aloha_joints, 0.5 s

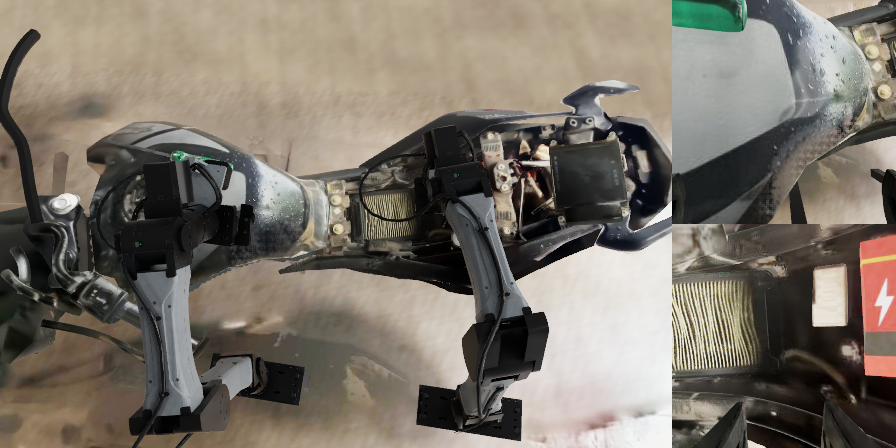R joints 18 107 101 -68 3 9, 398 -112 918, 28 4 -96, 15 -99 1, 37. L joints 12 76 98 -85 6 11, 270 268 1051, 46 -1 -89, -1 -100 0, 98. Camera 30 -32 1821, 30 12 -95, 14 -99 -8
[0.209, 1.324, 1.706, -1.478, 0.104, 0.193, 1.00, 0.307, 1.867, 1.771, -1.189, 0.050, 0.152, 0.38]

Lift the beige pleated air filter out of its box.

[0.209, 1.324, 1.706, -1.478, 0.104, 0.193, 1.00, 0.346, 1.960, 1.619, -0.961, 0.026, 0.159, 0.38]
